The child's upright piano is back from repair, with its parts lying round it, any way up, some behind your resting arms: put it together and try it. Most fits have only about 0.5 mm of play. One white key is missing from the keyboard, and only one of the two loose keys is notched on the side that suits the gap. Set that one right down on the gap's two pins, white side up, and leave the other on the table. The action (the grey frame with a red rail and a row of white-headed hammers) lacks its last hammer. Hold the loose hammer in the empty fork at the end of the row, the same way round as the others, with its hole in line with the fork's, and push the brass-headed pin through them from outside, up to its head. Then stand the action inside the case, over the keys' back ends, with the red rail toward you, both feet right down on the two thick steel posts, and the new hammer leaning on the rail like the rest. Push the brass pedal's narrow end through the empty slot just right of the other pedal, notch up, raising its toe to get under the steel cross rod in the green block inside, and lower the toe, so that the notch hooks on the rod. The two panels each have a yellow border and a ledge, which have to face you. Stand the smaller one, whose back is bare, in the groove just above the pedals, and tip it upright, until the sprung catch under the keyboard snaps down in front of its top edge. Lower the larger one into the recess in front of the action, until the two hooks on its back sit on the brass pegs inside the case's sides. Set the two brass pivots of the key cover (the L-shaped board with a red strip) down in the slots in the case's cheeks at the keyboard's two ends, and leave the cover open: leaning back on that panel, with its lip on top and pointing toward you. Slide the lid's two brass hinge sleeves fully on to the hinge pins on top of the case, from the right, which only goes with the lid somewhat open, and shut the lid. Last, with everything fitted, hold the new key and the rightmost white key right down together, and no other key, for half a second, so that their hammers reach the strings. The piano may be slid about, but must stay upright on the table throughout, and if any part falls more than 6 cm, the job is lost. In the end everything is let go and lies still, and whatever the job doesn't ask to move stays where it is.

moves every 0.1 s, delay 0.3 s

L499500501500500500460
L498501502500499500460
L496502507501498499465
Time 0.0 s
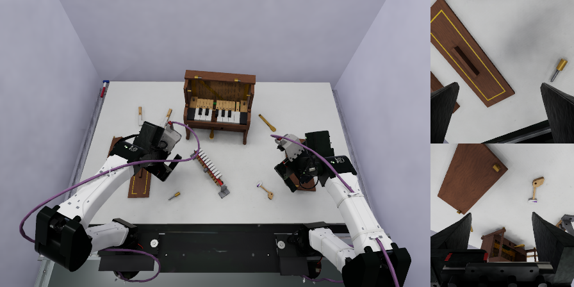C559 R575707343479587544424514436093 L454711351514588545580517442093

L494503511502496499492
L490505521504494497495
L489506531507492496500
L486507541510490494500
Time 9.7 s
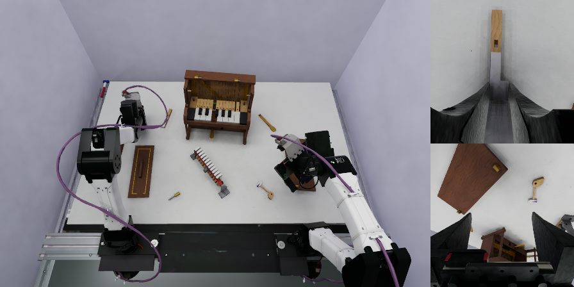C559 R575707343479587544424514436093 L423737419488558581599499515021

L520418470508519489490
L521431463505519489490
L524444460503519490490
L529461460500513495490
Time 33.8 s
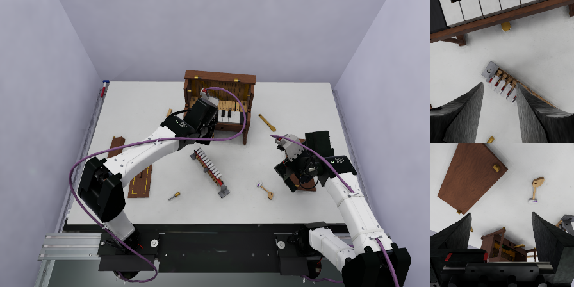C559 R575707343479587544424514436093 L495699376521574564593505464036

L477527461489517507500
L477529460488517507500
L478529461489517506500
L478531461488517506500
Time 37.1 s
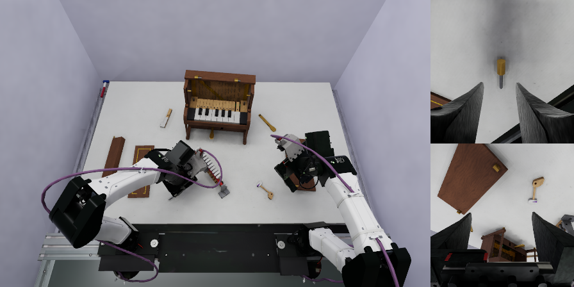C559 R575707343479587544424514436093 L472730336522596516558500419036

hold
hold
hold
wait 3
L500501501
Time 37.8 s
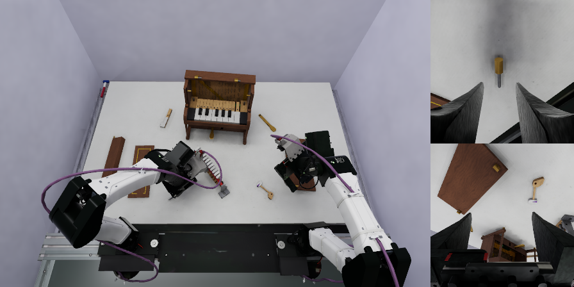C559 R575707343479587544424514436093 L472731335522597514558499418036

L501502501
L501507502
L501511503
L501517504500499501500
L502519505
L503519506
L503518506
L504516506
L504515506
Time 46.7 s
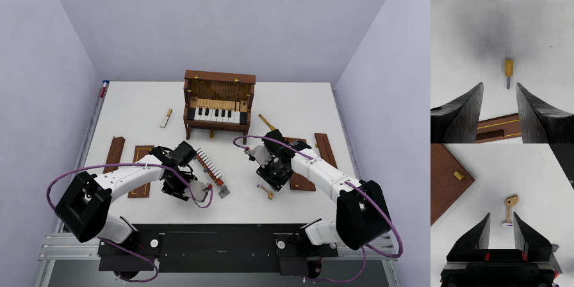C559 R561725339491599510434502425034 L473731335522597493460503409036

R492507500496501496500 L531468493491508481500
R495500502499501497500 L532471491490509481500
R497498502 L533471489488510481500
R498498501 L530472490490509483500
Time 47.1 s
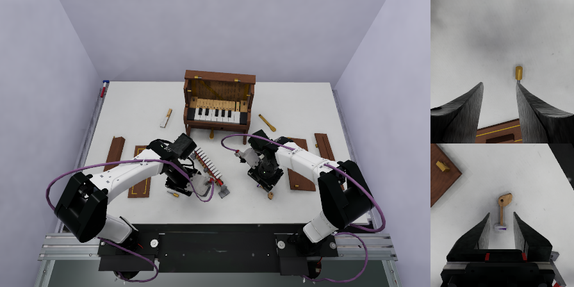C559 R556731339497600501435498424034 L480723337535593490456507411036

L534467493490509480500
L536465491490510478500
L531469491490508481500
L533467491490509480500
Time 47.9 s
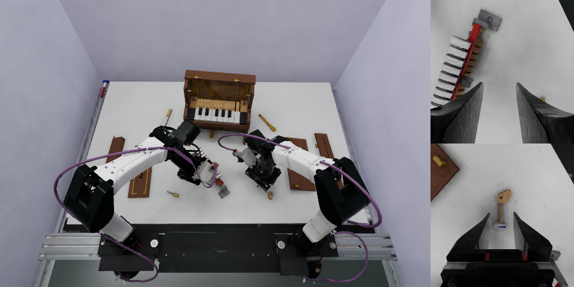C559 R555731340498600501435500424034 L497712339558578476448512415036

L523471491493507484500
L520473490493507486500
L518475492494506488500
L517476492495505489500
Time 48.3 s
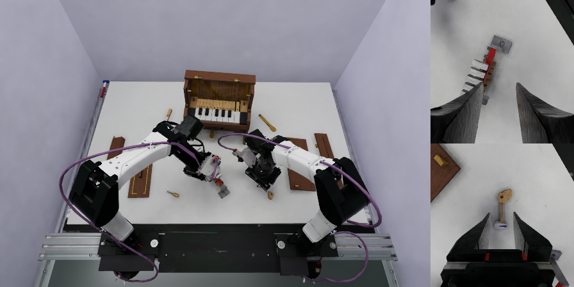C559 R555731340499600502434500424034 L504708339566569470446515417036

L515478491494505489500
L514477491495505489500
L514477494495504489500
L513478493496504490500
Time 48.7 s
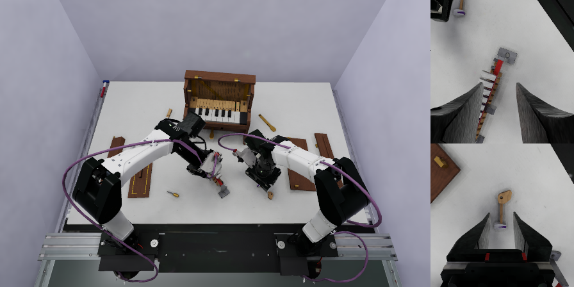C559 R555731340499600501434500424034 L507705340569564466445517418036

L512479494496504491500
L511480494496504492500
L509481494497504492500
L508482492497503493500
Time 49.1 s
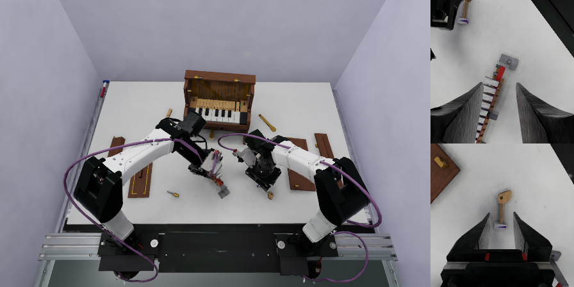C559 R555731340499600501434500424034 L509704339571561464444517419036

L506483491497503493500
L506483491497503494500
L505484493497502494500
L504487494497502496500
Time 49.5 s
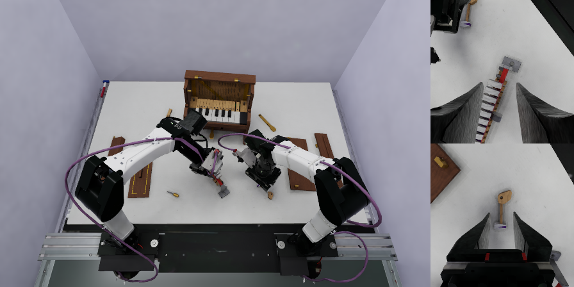C559 R555731340499600501434500424034 L510703340572559464444518419036

L501491494498501497500
L499496496
L498499497
L498500498
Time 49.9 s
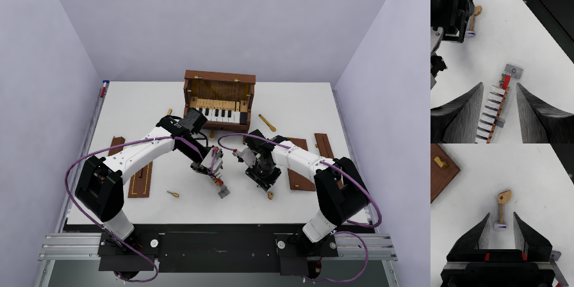C559 R555731340499600501434500424034 L512700339574555462444519420036

L498500498
L498500499
L498501499
L498502499
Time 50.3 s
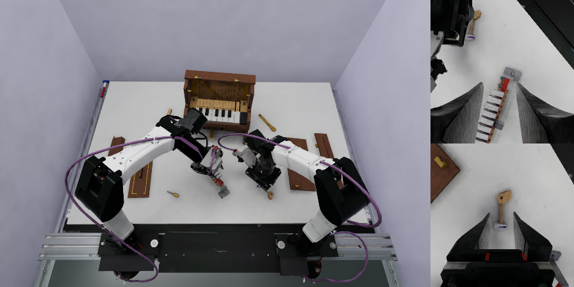C559 R555731340499600501434500424034 L512699338574554460444519420036

L498504500
L499504500
L499504500
L499503500
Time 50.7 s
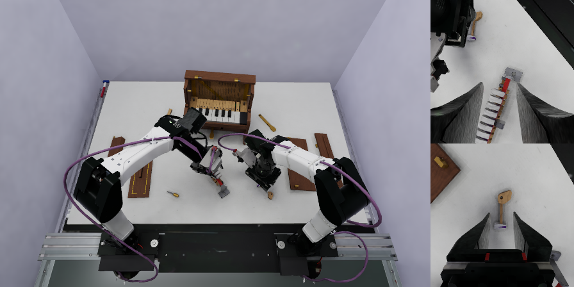C559 R555731340499600501434500424034 L512698338575554461444520420036

L499502501
hold
hold
hold
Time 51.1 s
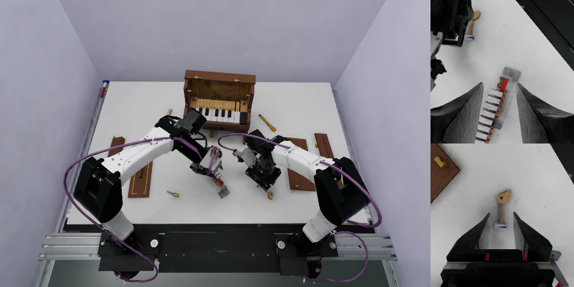C559 R555731340499600501434500424034 L511699338575554461444519420036

R501501501
R502502501499501500500
R503507501
R505511501
R506515501
R508518500
R509518498500501500500
R509518498
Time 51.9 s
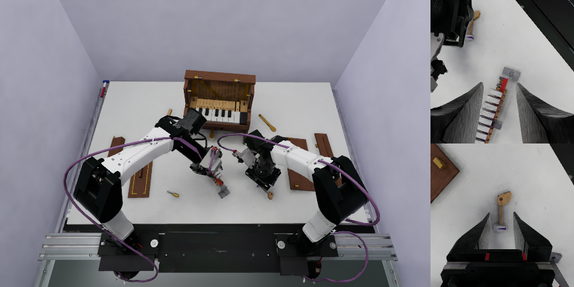C559 R555732340500600500434500425034 L511699338575554461444519420036

R507516499
R506514499
R506514498
R506513498
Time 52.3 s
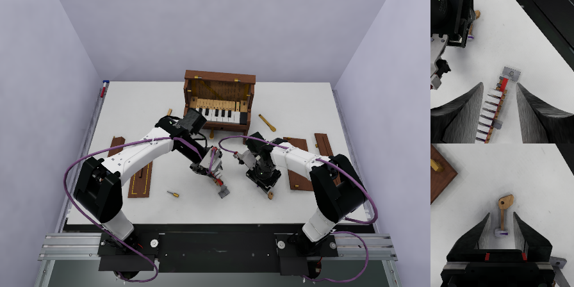C559 R556736340500600500434500425034 L511699338574554461444519420036

R505512497
R504511497
R505510497
R505509496
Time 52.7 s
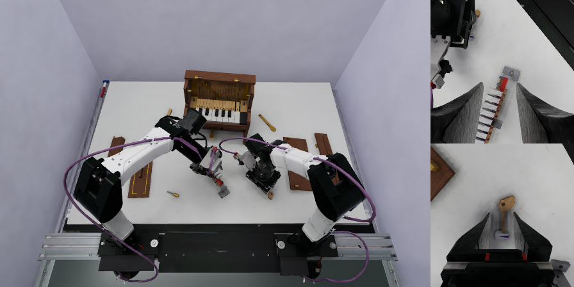C559 R556738340499600501434500425034 L511699338574554461444519420036

R505508496
R505506495
R505506496
R506506496
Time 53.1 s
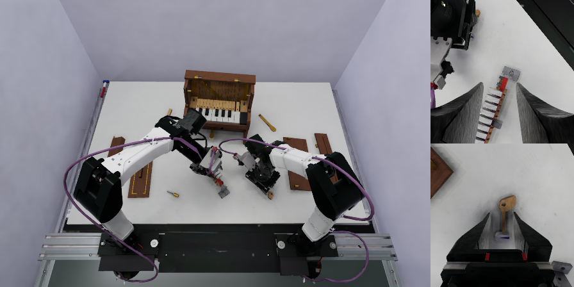C559 R556739340499600501434500425034 L511699338574554461444519420036

R506506496
R505505496
R503503498
hold
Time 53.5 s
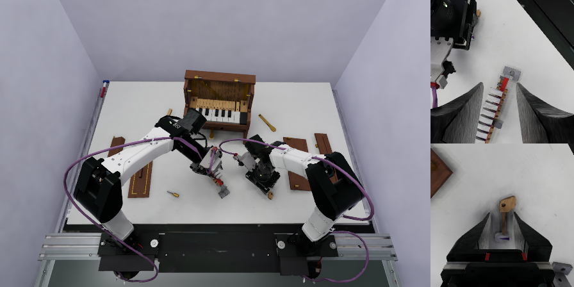C559 R556740340499600501434500425034 L511699338574554461444519420036

hold
hold
hold
hold
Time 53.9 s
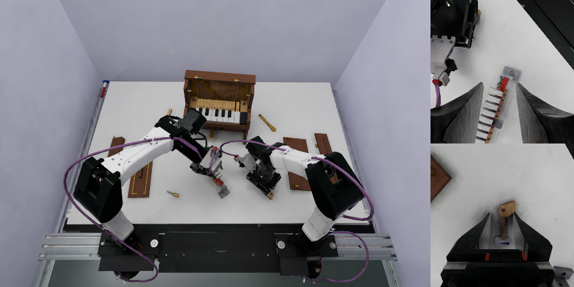C559 R557741339499600500434500425034 L511699338574554461444519420036

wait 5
R501500499499500500465
R501500499499500499465
R501500499499500499479
hold
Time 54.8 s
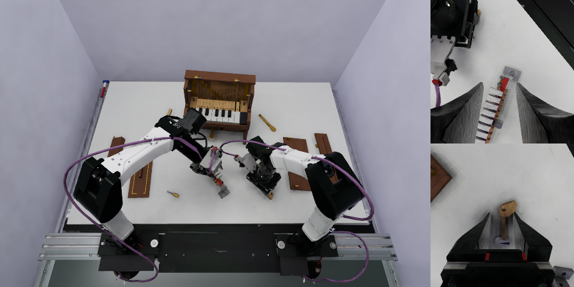C559 R557741339499600500434500425028 L511699338574554461444519420036

hold
hold
R500498499
R500497500
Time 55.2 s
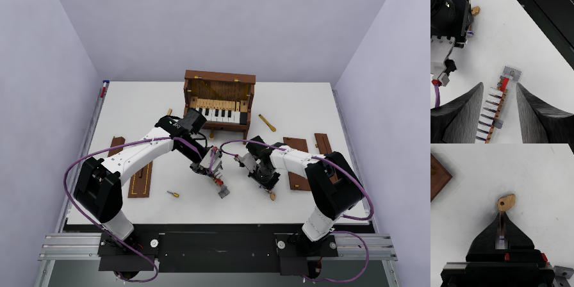C559 R557741339499600501434500425004 L511699338574554461444519420036

R500491500
R501486500
R499476502501502501496
R497468505502503502496
R493467506504507502496
R491468504504510502496
R490476501504517502496
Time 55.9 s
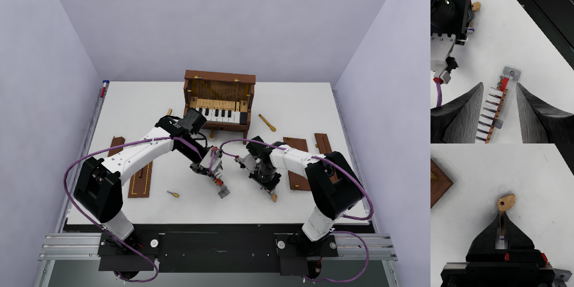C559 R558739338501600497434499425004 L511699338574554461444519420036

R489483499503523502496
R488486499503527502496
R485487501504529503496
R483487502505530503496
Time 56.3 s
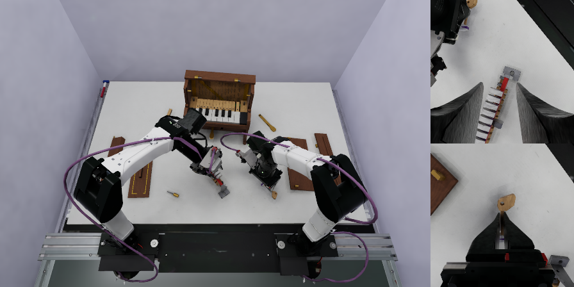C559 R557734338501600497428499431004 L511699338574554461444519420036

R482487503505530503496
R482487503505530503496
R481487503505530503496
R481488502505531503496
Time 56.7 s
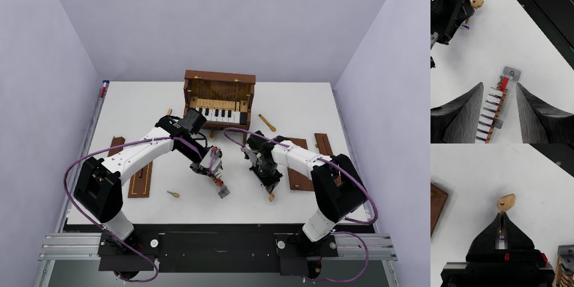C559 R556733337502600497413500451004 L511699338574554461444519420036

R481487502505531503496
R481487502505531503496
R481487502505530504496
R482487502505528504496
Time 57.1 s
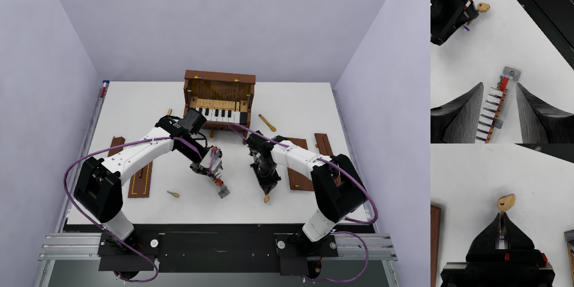C559 R553733336502600497403501475004 L511699338574554461444519420036

R483487502505527504496
R485492502504522503496
R487496502504518503496
R489504502503512503496
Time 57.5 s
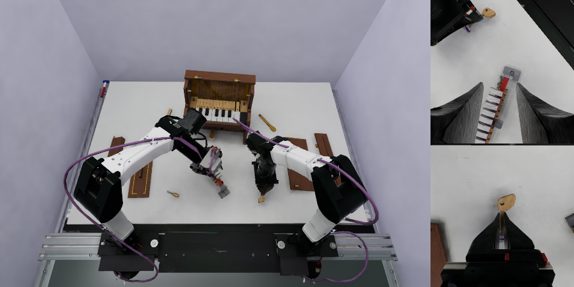C559 R550733336502600498400502500004 L511699338574554461444519420036

R491510502503508503496
R492510502503505503496
R493511502503503503496
R492511503503503503496
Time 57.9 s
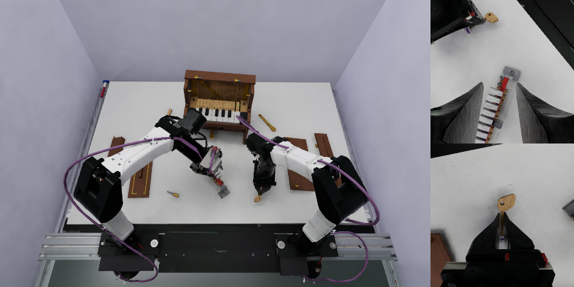C559 R548733336501600498401502515004 L511699338574554461444519420036

R493511503503502502496
R492510503502502502496
R492509503502502502496
R493507503502502502496
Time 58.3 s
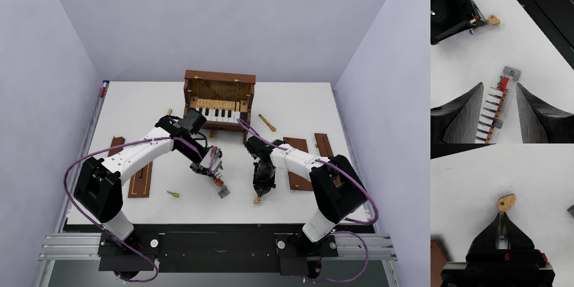C559 R548736335501600499402501517004 L511699338574554461444519420036

R494506502503502502496
R494506502503502502496
R494505501502502502496
R494503502502501502496
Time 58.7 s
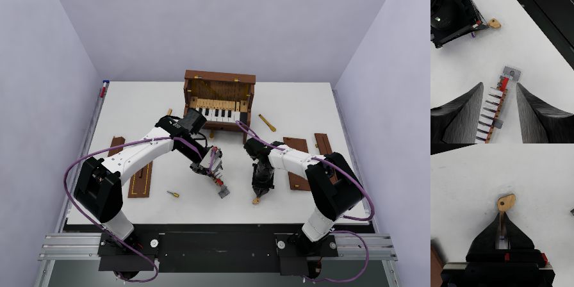C559 R548739336501600499402501518004 L511699338574554461444519420036

R494502502502501502496
R494501502502501502496
R494500501502501502496
R495500501
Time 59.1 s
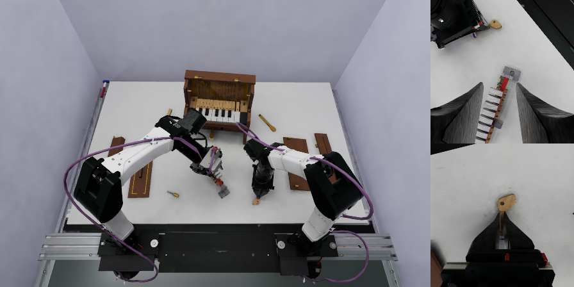C559 R548741336501600499402501518004 L511699338574554461444519420036

R495500500
R497499501
R497499501
R498499501
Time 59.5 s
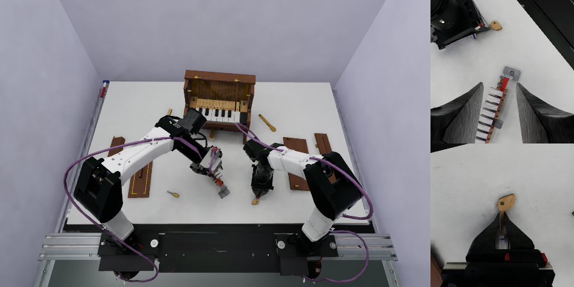C559 R547741336500600500402500518004 L511699338574554461444519420036

R498499501501501501531 L501500500
R498499501501501501531 L501500499499499501500
R499497501501500501526 L503501499499497501500
R503497500 L504502500499495501500
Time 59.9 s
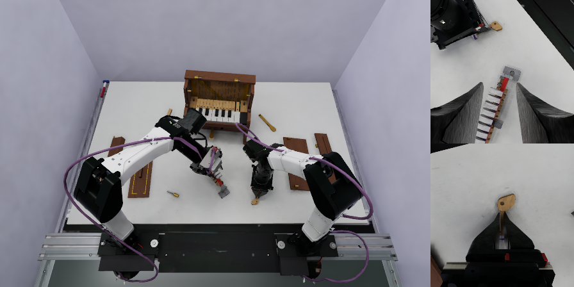C559 R547741336500600500402500519006 L511699338574554461444519420036

R504492500 L507505500498491502500
R505487500500500498500 L509508498497488503500
R506477499 L511510495496483504500
R506468500 L514506496497479504500
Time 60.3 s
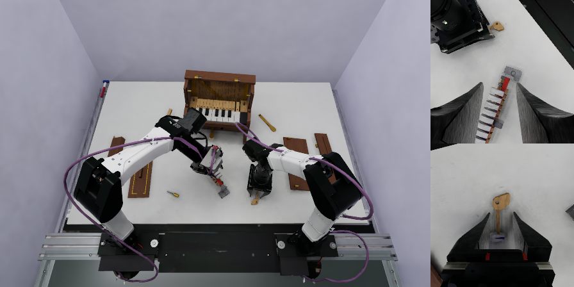C559 R546741336498600501402498519034 L512699339575554462446519418036

R508462503501502499500 L518504499497475503500
R510460505501503499500 L520503503497472503500
R520467506500508498500 L521505505497470503500
R530474507499512498500 L521506506497469503500
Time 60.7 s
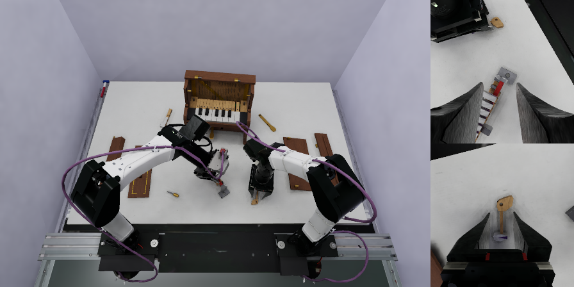C559 R546737335499600499402499519034 L514704337576557469456511411036

R540479510500517498500 L521505507497468502500
R545480512500520498500 L521504507497467502500
R546481513501521498500 L520502508497467501500
R547482512500521498500 L520503508497467501500
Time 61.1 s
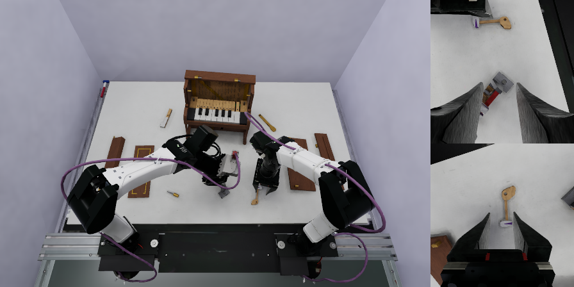C559 R551730337498600500404498527034 L519709335577562484476504403036

R535486508500515498500 L514502508498474500500
R535485508500515498500 L514506508498474500500
R537483511501516498500 L514510508497474501500
R531483511502512499500 L513510506498478501500
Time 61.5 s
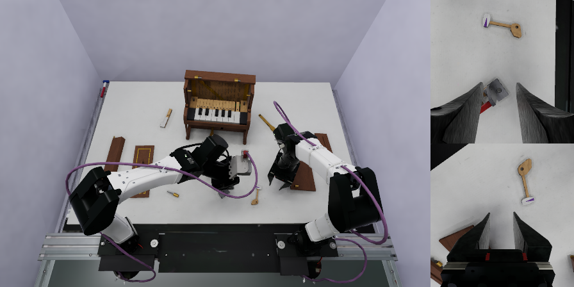C559 R564726341499600500413499550034 L525711335575566501501500400036

R536485513502515499500 L515509505498477501500
R537489512502515498500 L518505507498474500500
R540497513501517498500 L522504508498471500500
R542504514501518498500 L525502508499469499500
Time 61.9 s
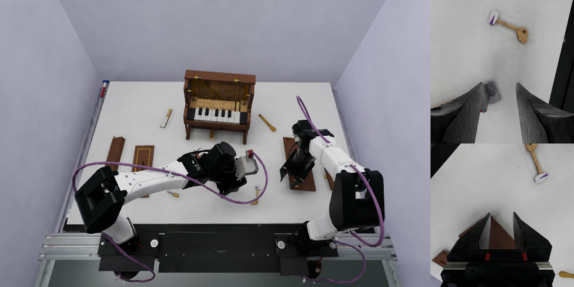C559 R574724344499600500424499565034 L527715335570570512520497402036

R534509512501514498500 L524502508499468500500
R527512512501510498500 L521503508498467500500
R518508510502506498500 L519504507497466501500
R513506507501504498500 L516507506497466502500
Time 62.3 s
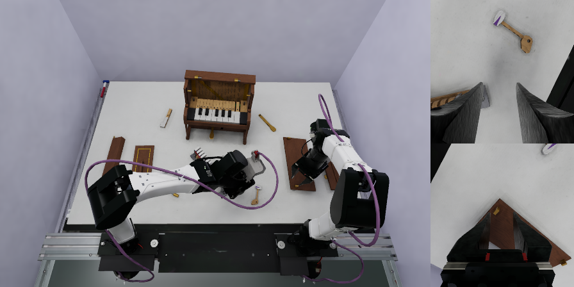C559 R585725346499600500437500577034 L532719334562574524541495409036

R509504503 L514508505497466503500
R508503501 L513509503497467503500
R507503500 L512510503497467504500
R507502499 L510510502497467504500
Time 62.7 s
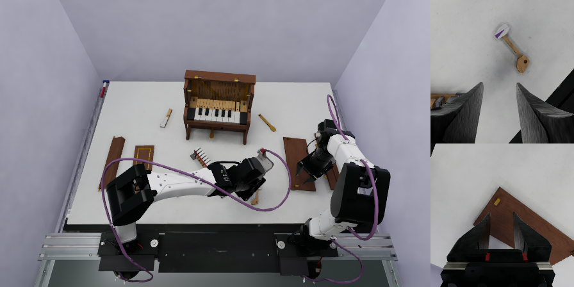C559 R589727349499600502442498581034 L538722334552578536563494423036

R506502499 L509510502497468505500
R506502499 L506509501498470505500
R506502499 L502507501500475504500
R505501499 L499506501501478504500
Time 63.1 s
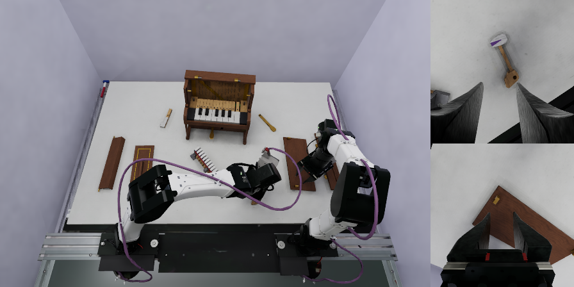C559 R589727349499600502442498581034 L544726334537582543581493442036

R503500500 L498504500501481504500
L501503501501482503500
L500502501502485503500
L498503501503486503500
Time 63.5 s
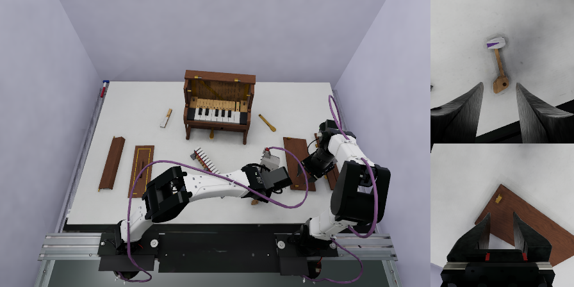C559 R591728349500600501443499582034 L547729334524586545592495460036

L498503501503487504500
L499502501503489503500
L499501502504491502500
L496500501504494502500
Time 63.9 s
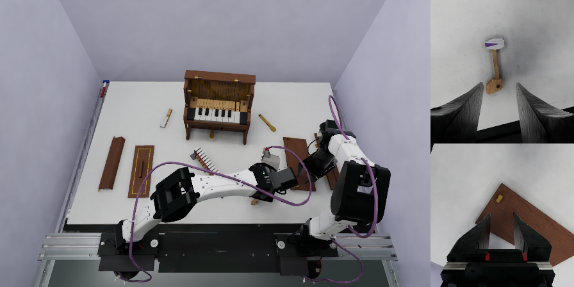C559 R591728348501600501443500582034 L549730333517587545596496472036

L496498502505495502500
L498497502506497501500
L499497503506497501500
L499498503506497501500
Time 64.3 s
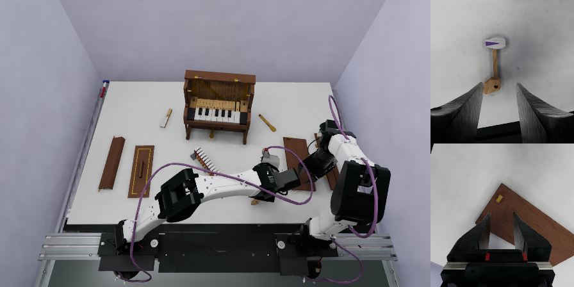C559 R591728348501600501443500582034 L549731333513588545597497478036

L499498502505498501500
L499499503503498500500
L499499503
L499500503
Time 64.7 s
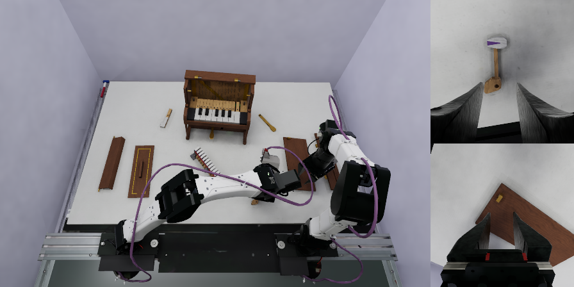C559 R591728348501600501443500582034 L549730333512587547598498479036

hold
hold
hold
hold
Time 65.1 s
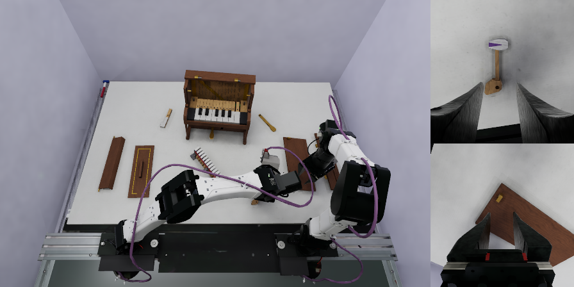C559 R591728348501600501443500582034 L549730333511586550598499480036

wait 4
L500501500
L500502501
L499507502
L499511502
L499515503
L500514504500500500500
L501512505
L502512504
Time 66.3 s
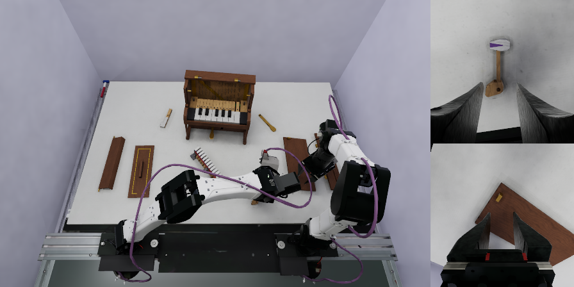C559 R591728349501600501443500582034 L548732333510586549598500480036

L501514504
L500515503
L499515503
L499514502
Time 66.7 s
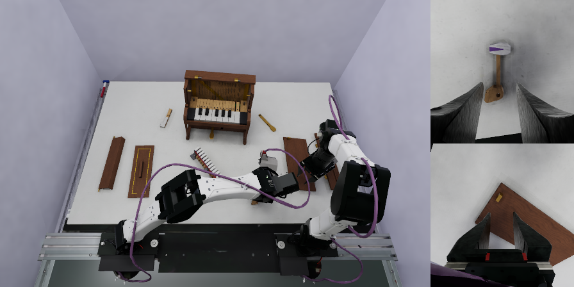C559 R591728349501600501443500582034 L548735334511586550598498481036

L499512502
L500511502
L499510502
L499509502
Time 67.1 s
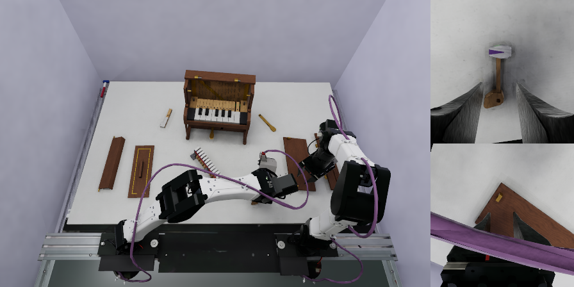C559 R591728349501600501443500582034 L548737334511586550598498481036

L498508501
L499507501
L498507501
L498507501
